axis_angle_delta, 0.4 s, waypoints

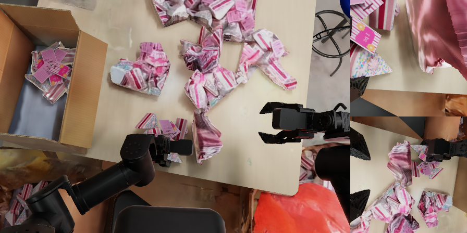R 379 -240 343, 14 47 -87, 99 0 16, 54. L 299 25 44, 0 -25 -97, -100 0 0, 43. Camera 166 -7 1273, 22 2 -98, 8 -100 0

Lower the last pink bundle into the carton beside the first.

right position: 0.0 0.0 0.0; gripper: 5.4
left position: 0.9 3.6 13.9; rotation: -0.51 -0.85 0.12 2.0; gripper: 0.0
